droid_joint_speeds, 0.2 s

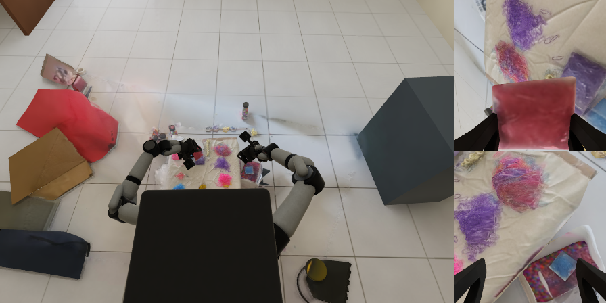R joints -95 36 -112 -81 98 10 -16, 501 -120 332, 41 47 -78, 68 -73 -8, 72. L joints -30 51 -22 -103 -31 -50 -55, 491 123 352, 24 -58 -78, -24 74 -63, 50. Camera -154 -15 1420, 52 -1 -85, -1 -100 1

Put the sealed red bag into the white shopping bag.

[0.16, 0.16, 0.08, 0.21, -0.65, -0.87, -1.22, 0.19, 0.00, -0.74, 0.13, 0.80, 0.11, -1.00, 0.50, 0.57]
